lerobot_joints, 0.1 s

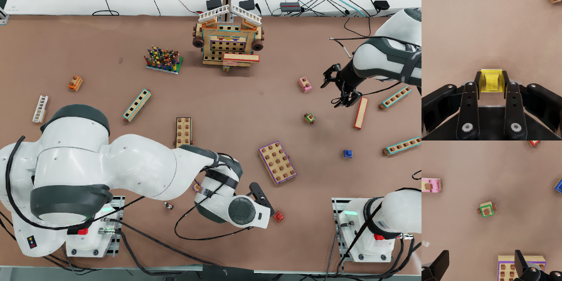R joints 1 -10 12 -142 19 128 66, 414 -371 204, -11 20 -97, -91 -42 1, 87. L joints -65 28 -22 -126 33 155 -54, 13 -52 31, 6 -10 -99, -87 -50 0, 30. Camera -49 58 1044, 33 1 -95, 1 -100 -1
{"right_j1.pos": 1.3, "right_j2.pos": -10.0, "right_j3.pos": 12.1, "right_j4.pos": -141.5, "right_j5.pos": 19.2, "right_j6.pos": 127.6, "right_j7.pos": 66.3, "right_grip.pos": 98, "left_j1.pos": -64.9, "left_j2.pos": 28.5, "left_j3.pos": -21.6, "left_j4.pos": -125.5, "left_j5.pos": 32.7, "left_j6.pos": 155.3, "left_j7.pos": -53.6, "left_grip.pos": 34}

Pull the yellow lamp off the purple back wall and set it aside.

{"right_j1.pos": 1.3, "right_j2.pos": -10.7, "right_j3.pos": 12.1, "right_j4.pos": -142.0, "right_j5.pos": 19.3, "right_j6.pos": 127.6, "right_j7.pos": 65.7, "right_grip.pos": 98, "left_j1.pos": -66.4, "left_j2.pos": 30.7, "left_j3.pos": -20.8, "left_j4.pos": -123.0, "left_j5.pos": 35.5, "left_j6.pos": 155.5, "left_j7.pos": -56.3, "left_grip.pos": 0}
